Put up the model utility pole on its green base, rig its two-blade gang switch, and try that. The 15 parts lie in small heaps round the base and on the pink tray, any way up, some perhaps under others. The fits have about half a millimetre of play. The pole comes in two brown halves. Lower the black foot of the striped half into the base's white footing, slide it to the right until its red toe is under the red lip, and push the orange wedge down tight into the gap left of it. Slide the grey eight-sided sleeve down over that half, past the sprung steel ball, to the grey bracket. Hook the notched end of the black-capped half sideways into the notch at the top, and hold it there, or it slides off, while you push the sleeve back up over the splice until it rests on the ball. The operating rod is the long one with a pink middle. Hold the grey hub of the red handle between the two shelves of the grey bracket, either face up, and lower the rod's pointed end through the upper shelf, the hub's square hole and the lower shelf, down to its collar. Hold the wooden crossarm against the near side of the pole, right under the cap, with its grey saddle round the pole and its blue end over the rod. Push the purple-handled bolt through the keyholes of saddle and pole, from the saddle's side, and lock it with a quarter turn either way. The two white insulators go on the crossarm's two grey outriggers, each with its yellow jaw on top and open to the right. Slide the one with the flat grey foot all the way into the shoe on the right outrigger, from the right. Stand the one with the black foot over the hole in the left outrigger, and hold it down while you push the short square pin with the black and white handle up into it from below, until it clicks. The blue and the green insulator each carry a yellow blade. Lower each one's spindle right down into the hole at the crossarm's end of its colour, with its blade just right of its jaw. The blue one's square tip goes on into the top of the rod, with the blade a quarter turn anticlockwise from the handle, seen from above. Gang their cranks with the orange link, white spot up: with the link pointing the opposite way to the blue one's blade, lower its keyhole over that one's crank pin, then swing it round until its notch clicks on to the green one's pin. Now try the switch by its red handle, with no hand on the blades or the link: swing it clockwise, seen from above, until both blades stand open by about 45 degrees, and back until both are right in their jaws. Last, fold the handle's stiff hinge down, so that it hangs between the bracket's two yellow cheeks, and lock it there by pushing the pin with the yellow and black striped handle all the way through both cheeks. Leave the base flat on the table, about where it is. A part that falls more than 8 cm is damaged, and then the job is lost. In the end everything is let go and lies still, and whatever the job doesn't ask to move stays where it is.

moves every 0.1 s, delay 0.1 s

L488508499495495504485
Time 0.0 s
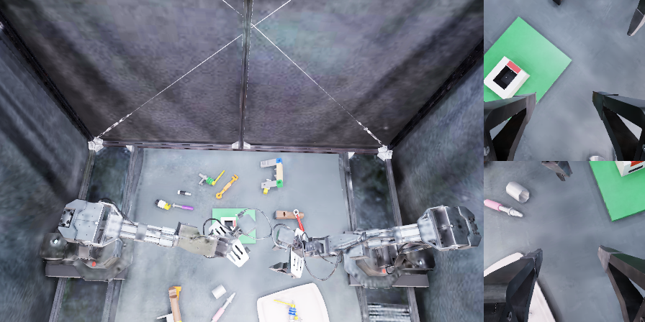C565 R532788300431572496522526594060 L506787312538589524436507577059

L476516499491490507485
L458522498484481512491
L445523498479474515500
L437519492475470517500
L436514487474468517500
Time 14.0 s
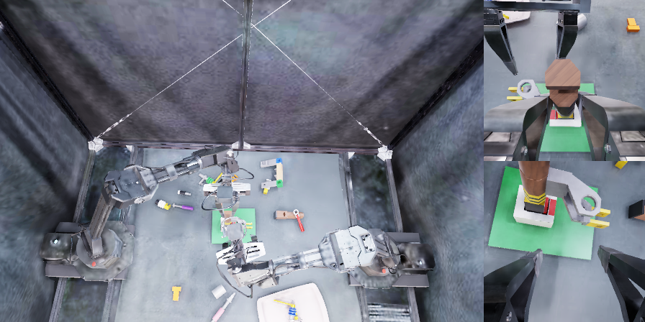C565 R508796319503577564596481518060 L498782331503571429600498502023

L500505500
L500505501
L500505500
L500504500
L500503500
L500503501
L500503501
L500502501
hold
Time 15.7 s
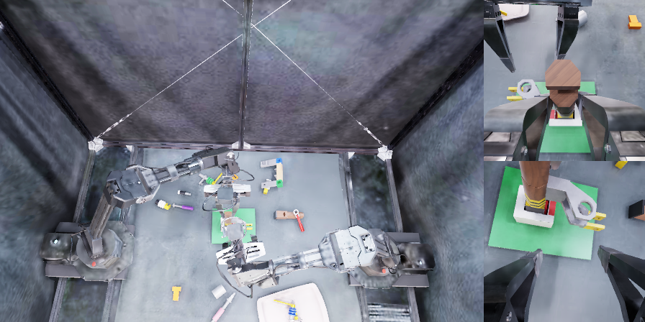C565 R508796319503577564596481518060 L498784331503570429600498502023

L499510500
L499508500
L499506500
L499503500
L498501500
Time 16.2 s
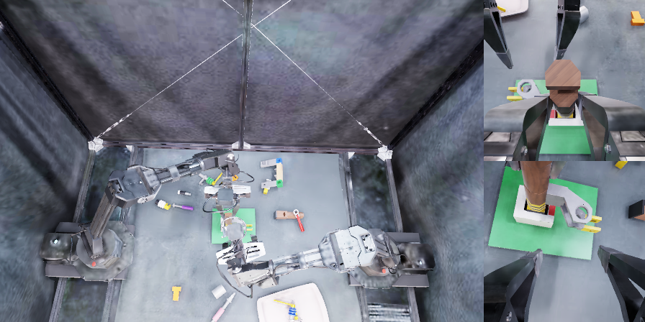C565 R508796319503577564596481518060 L498787331503570429600498502023

L498501500
hold
hold
hold
L502500500501500499490
L505500500501500498490
L504500501
L503500500
L503500500
L503500500
L503500500
L503500500
L503500500
L502500500
L502500500
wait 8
L504500500
L506500500
L506500500
L505500500
L503500500
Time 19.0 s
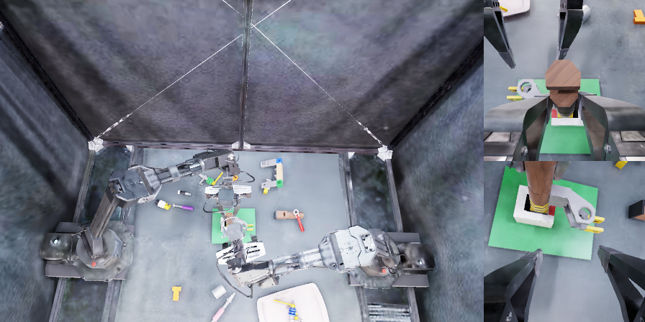C565 R508796319503577564596481518060 L499787331504571429600497502023

L503500500
L503500500
L503500500
L503501500
L503500500
L502501499
L502500500
L503500500
L502500500
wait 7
L502500500500500499522
L502500500500500499522
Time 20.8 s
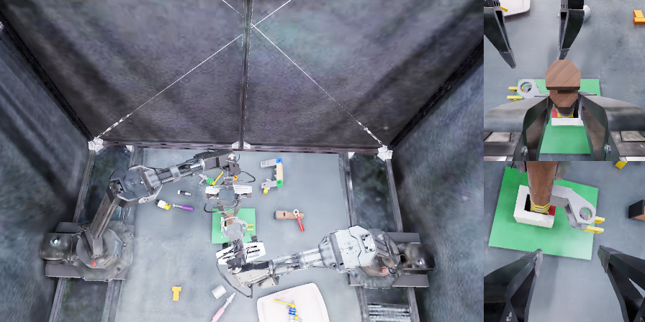C565 R508796319503577564596481518060 L500787331504571429600497502025

L501500499500500500517
L497498498
L497498499
L498499499
L498499500
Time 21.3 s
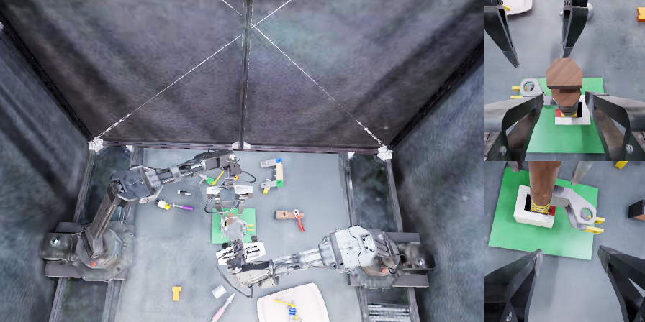C565 R508796319503577564596481518060 L501788331504571430600496502043

L498494505
L497489510
L497482520
L497477527
L492472531501496505500
